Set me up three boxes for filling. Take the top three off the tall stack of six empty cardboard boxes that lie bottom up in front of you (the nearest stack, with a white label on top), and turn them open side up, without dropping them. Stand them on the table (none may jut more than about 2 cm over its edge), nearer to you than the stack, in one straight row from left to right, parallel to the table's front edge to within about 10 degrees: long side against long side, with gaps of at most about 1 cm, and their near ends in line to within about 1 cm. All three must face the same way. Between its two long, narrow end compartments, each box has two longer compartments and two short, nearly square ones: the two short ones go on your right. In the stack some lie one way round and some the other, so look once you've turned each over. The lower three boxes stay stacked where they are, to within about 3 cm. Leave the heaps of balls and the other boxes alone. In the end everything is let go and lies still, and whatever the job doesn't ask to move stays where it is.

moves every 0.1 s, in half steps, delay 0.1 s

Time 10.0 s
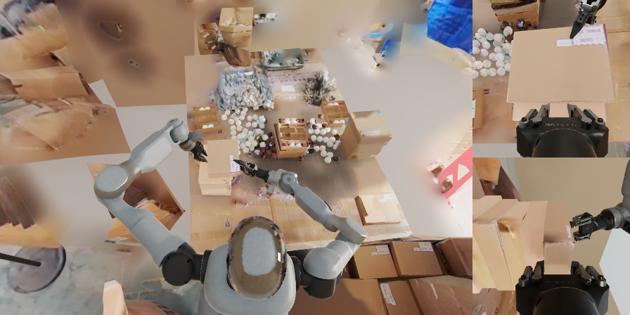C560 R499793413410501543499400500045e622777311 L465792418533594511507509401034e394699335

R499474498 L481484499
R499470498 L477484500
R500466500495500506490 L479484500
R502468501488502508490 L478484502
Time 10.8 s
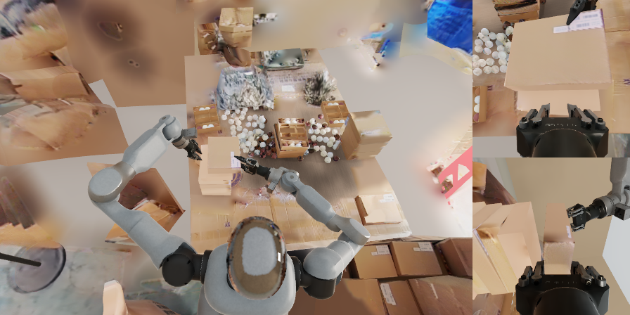C560 R500784414411500546506401513045e624775310 L457786418533594511507509401034e392696331

R503474497484504509490 L481482499
R504468499486504510490 L479484500
R501468496488504510490 L484490501
R501472498486504510490 L488494501
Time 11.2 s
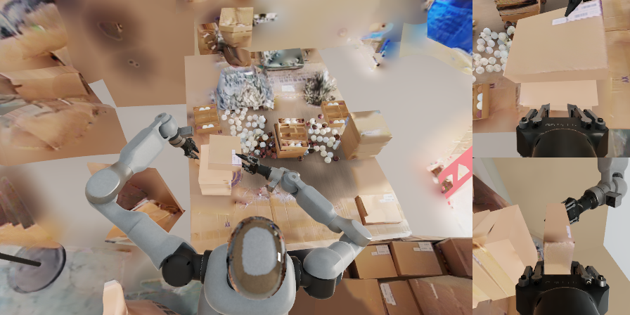C560 R501779414413500549513404523045e625775308 L455782417533594511507509401034e391695330

R501470496486504510490 L492498502
R503472497486504510490 L494498502
R503472495486504510490 L494500502
R503472497486504510490 L494500502
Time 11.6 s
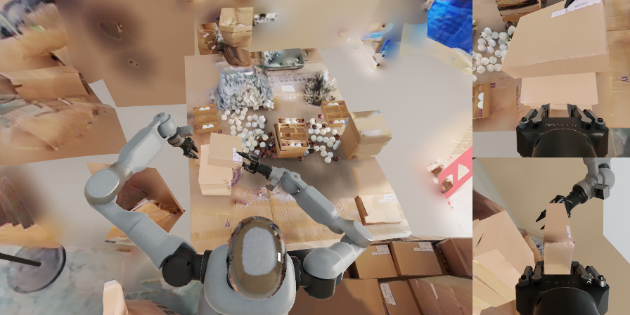C560 R502775414415500552520408534045e626775307 L454782417533594511507509401034e391695329

R503470495486504510490 L496502501
R503470497486504510490 L496502501e503488497
R501470498488504510490 Le503488497
R501470498488504510490
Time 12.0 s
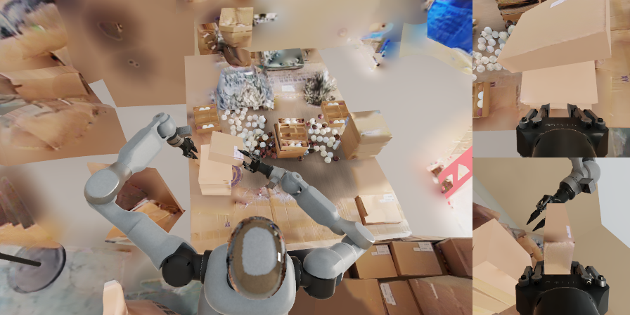C560 R502770414416500555528414542045e627774306 L453782417533594511508509401034e391694329

R503472495486504510490
R503472497486504510490
R501472498488502508490
R501476496490502507490
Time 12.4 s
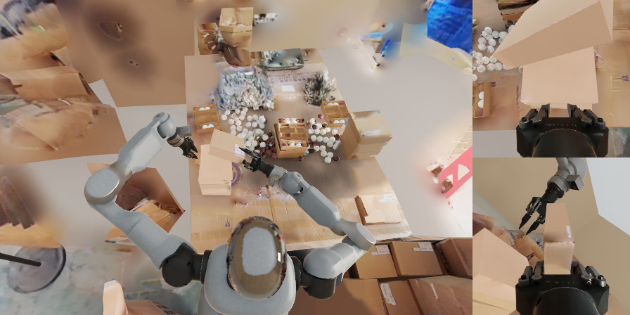C560 R503766413418501557534421551045e627774306 L453782418533594511508509401034e391694329

R501476498493502506490
R501484498
R501488498497502503490
R501486498495502506490
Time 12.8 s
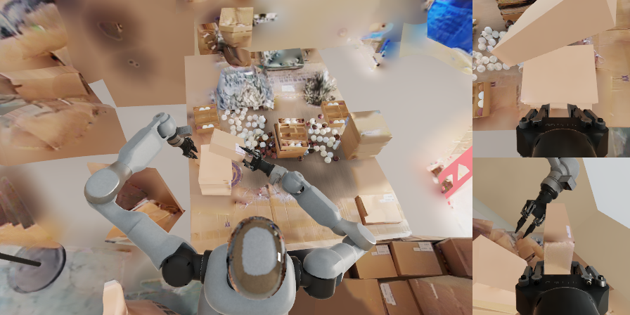C560 R504763413419502559537424553045e628774306 L453782418533594511508509401034e391694329

R499482496495500506490
R500486500493502504490
R500486500495502504490
R499486496472500525490 Le504488499
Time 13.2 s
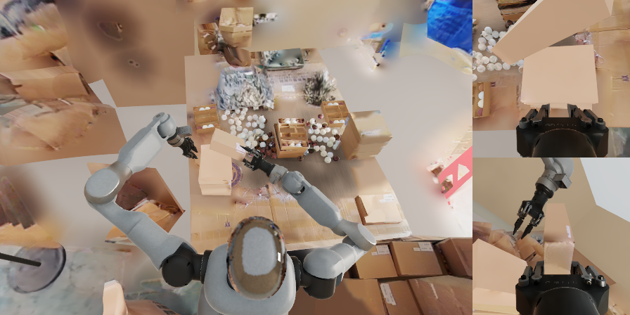C560 R504762413420502560540428556045e627775305 L453782418533594511508509401034e392693329

R497490497446500543490 Le504488499
R498496499428500554490
R500494500419500563490
R501494502415502566490
